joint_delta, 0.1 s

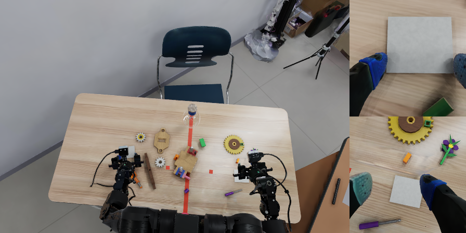R joints -12 43 4 101 42 9 -47, 302 -249 150, 62 16 -77, 24 -97 0, 49. L joints -11 -31 26 49 -47 5 6, 334 309 11, 70 15 -70, 21 -98 1, 69. Camera -28 50 1249, 44 3 -90, 9 -100 1

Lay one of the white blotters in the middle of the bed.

R500500500500500500500501 L520478494562492528535459
